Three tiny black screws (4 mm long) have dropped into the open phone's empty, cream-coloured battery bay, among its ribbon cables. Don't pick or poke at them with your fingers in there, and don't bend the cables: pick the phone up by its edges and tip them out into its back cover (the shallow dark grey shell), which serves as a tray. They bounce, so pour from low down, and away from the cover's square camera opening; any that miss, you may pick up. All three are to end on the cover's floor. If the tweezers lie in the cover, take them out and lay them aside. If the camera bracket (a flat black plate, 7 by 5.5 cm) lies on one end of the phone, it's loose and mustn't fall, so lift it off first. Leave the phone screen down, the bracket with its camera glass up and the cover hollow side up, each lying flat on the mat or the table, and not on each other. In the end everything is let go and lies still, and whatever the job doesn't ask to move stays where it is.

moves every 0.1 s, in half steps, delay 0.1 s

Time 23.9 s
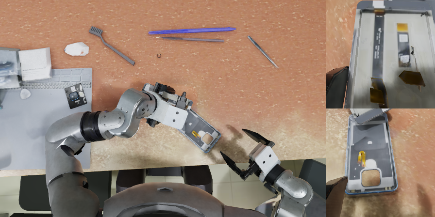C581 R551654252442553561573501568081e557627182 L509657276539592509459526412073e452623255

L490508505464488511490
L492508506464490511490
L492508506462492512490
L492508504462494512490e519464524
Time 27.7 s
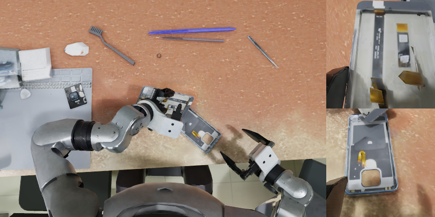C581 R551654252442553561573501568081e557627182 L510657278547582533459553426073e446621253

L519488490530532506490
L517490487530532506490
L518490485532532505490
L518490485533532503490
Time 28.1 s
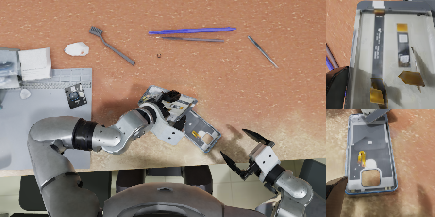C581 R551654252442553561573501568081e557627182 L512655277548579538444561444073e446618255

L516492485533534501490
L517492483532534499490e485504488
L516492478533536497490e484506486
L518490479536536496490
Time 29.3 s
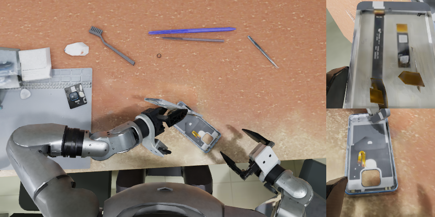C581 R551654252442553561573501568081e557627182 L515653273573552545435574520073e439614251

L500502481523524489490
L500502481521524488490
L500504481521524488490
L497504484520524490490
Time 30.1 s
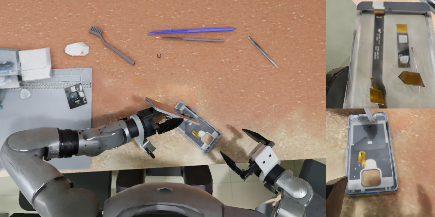C581 R551654252442553561573501568081e557627182 L514654271588532534454570554073e436614248

L494506487515520486490
L497506486514520486490
L497506486515520486490
L495506485515518486490
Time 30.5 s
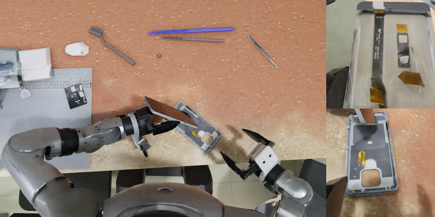C581 R551654252442553561573501568081e557627182 L513655270594523527465567565073e436616248

L496504488510512491490
L497502490504506495490
L501500490
L501500490
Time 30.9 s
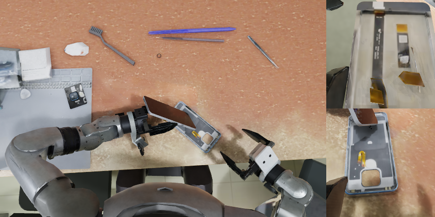C581 R551654252442553561573501568081e557627182 L512655270596518522471564571073e437617247

L501500490
L501500490
L501500490
L501500490
L501500490
L501500490
L502500494
L502500494
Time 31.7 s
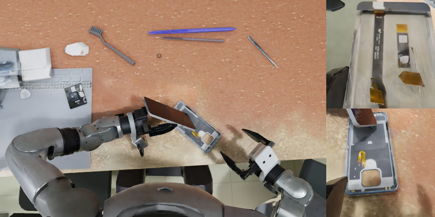C581 R551654252442553561573501568081e557627182 L512655269596517522472564571073e437617247

L501500496
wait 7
L503496503488490504490
L506492506477478511490
L509484505468472512490
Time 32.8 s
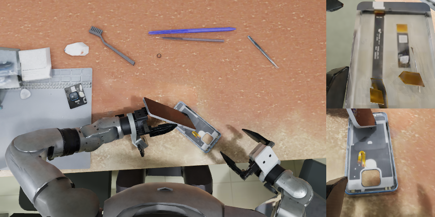C581 R551654252442553561573501568081e557627182 L512656269595520524469566568073e437617247

L511482506467472514490
L510482508467472514490
L511482506468470512490
L509482505466470511490
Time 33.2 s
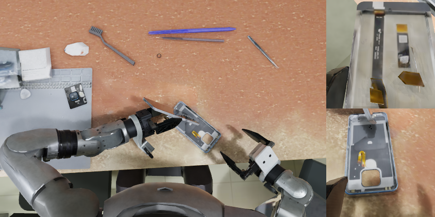C581 R551654252442553561573501568081e557627182 L513654271587534536451573548073e436614248

L508480507466470511490
L508482507468472508490
L504486506466474507490
L499490508467474503490
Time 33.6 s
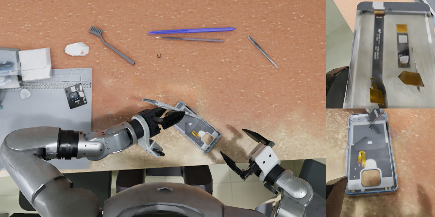C581 R551654252442553561573501568081e557627182 L514653272576549543439576521073e437613249

L495490509466474501490
L493494508465476498490
L489496507465476496490
L486498510465478492490e490504488
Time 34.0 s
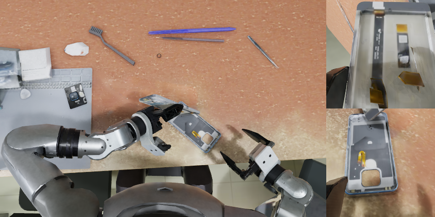C581 R551654252442553561573501568081e557627182 L512653274568559544436577494073e437613250

L481502510466476488490e485504482
L477506511465478485490
L472508520465476485490
L471510517463478485490
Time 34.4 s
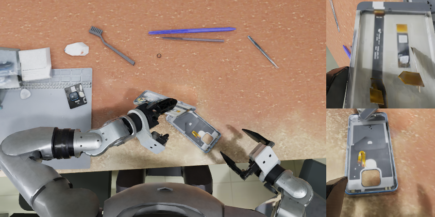C581 R551654252442553561573501568081e557627182 L508654275565564540444577468073e435613247

L473510516464478483490
L473510516464478481490
L473510516464476481490
L472508518466476482490
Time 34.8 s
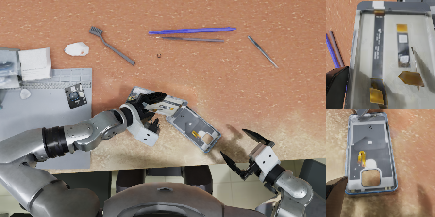C581 R551654252442553561573501568081e557627182 L503657277566567535457571445073e433612244

L472508518466476482490
L470508519464476481490
L470508519464476481490
L470508519464476481490
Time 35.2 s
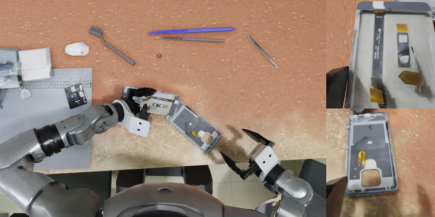C581 R551654252442553561573501568081e557627182 L498660279568567530473560425073e431612242

L470508519464476481490
L469506521464476481490
L469506521466476482490
L471504522466476482490e499516491
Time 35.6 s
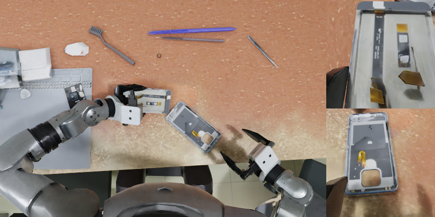C581 R551654252442553561573501568081e557627182 L492664281570567524490543410073e431612241

L471504522464476481490e501518492
L472502524467474480490
L469500527469474480490
L470502523467474480490
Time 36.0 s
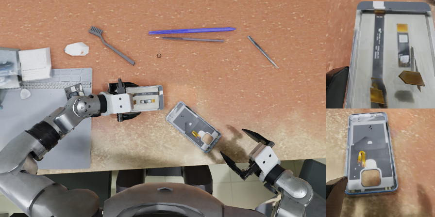C581 R551654252442553561573501568081e557627182 L487667283573566520507521403073e431615240

L468502525467474480490
L476510521476480485490
L483514517485486488490
L489512513493492491490
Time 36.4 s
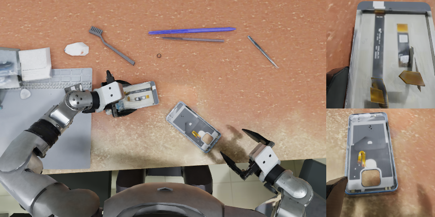C581 R551654252442553561573501568081e557627182 L483670285576563517521501402073e432618240

L492510512498494495490
L494506511
L497506509
L495506507
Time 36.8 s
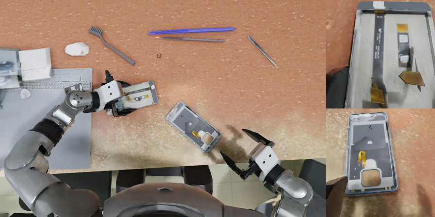C581 R551654252442553561573501568081e557627182 L482673286577562517524498403073e434620241

L496508505
L496508505
L496508505
L493506502
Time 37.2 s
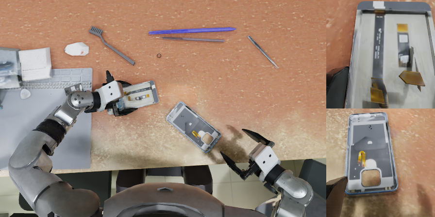C581 R551654252442553561573501568081e557627182 L483674287578560518524498403073e435622241

L493504502
L493504502
L493504502
L493504502
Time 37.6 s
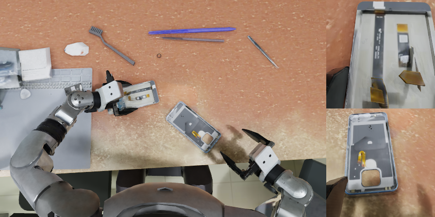C581 R551654252442553561573501568081e557627182 L483674287578560518523499403073e435622241

L493502502
L493504502
L493504502
L493502502
L493502502499498502514
L493502502499498502509
L493502502500500500506
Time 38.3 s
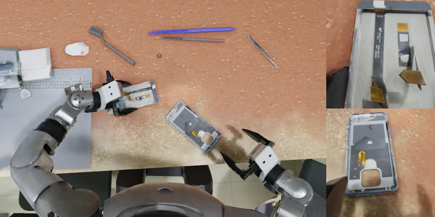C581 R551654252442553561573501568081e557627182 L483675287578560518523498403077e435622241

L493502502
L493484502
L493468502
L496446501
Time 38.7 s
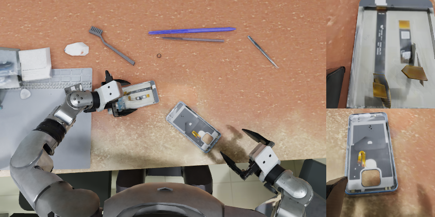C581 R551654252442553561573501568081e557627182 L482675286577561518524498403080e435621241

L507424505
L509408505
L512400502
L512428502
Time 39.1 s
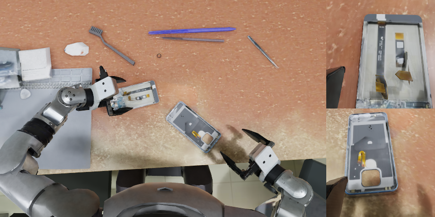C581 R551654252442553561573501568081e557627182 L480664286576563518524498403080e431615240

L510460501
L508482503
L504484506
L504484506
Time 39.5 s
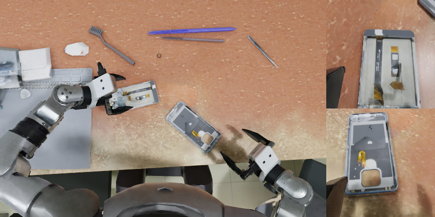C581 R551654252442553561573501568081e557627182 L481659286577562517524498403080e429611239

L502484505
L502484505
L502484507
L502484507
L502484507
L502484507
L502484507
